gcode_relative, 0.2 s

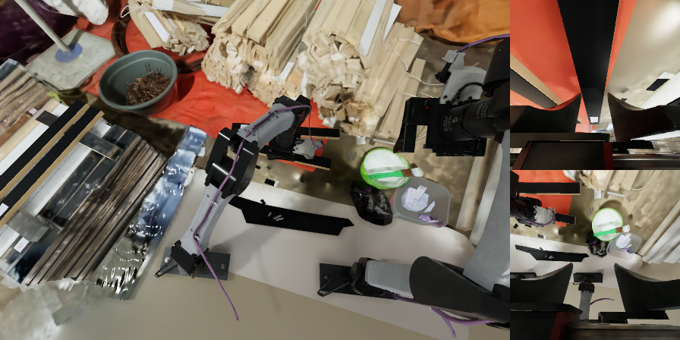R 276 -288 316, 45 -1 -89, -1 -100 0, 87. L 410 27 14, -3 1 -100, -98 18 3, 55. Camera 8 20 749, 40 9 -91, 10 -99 -5

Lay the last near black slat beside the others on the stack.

T2 G91 G1 X-0.2 Y-0.3 Z-0.1 A0.2 B-0.1 C-0.1 S15.9
